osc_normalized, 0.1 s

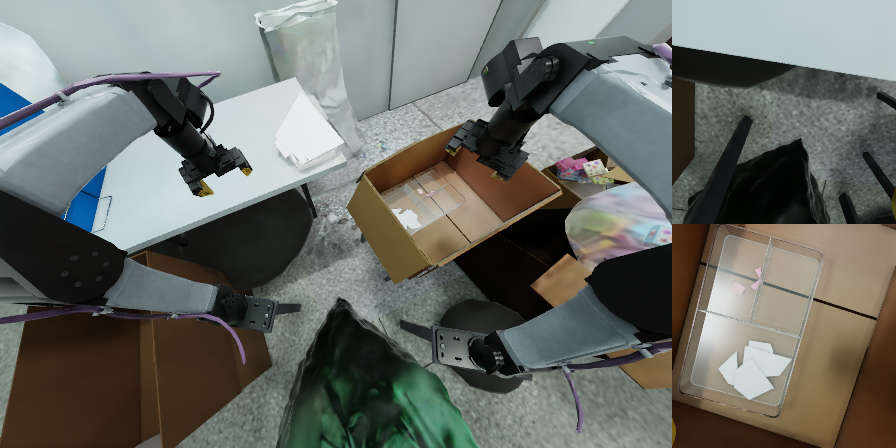R 422 -258 178, 29 -22 -93, -58 -81 1, 93. L 318 370 156, 9 9 -99, 67 -74 0, 92. Camera 57 11 559, 38 11 -92, 14 -99 -6

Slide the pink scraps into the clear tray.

done
